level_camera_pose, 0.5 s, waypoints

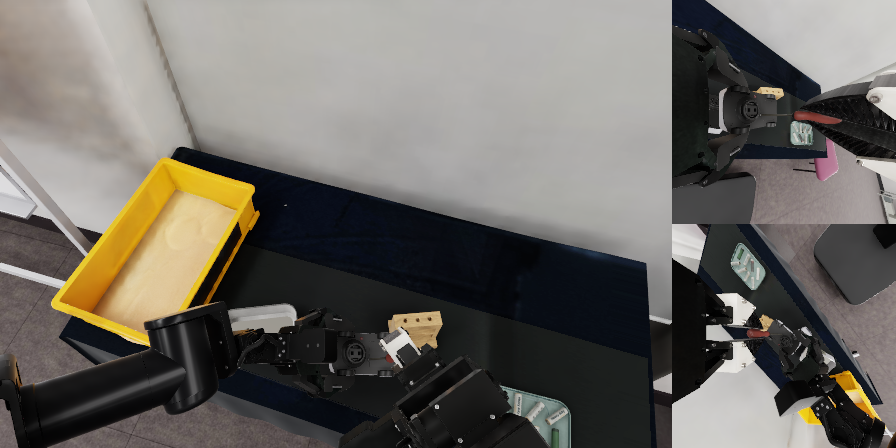R 106 770 239, -4 88 47, -57 -41 71, 21. L 36 866 267, 72 68 17, -1 25 -97, 76. Camera 1058, 0 84 53, 100 0 0
R526693310496588547443459571021 L509717317572568517499525403076

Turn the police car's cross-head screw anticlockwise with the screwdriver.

R526693310495588547443459571000 L509717317572568517499525403036
